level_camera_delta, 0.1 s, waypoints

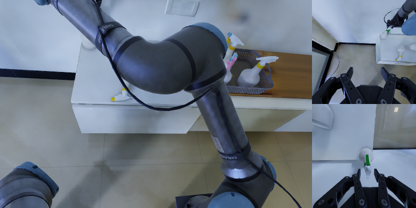R -209 544 786, -2 96 29, -100 0 -7, 48. L -426 316 320, -7 88 48, 99 1 13, 88. Camera 734, 14 83 53, 99 -17 0

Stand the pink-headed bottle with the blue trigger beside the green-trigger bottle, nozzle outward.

R500498500500501500501
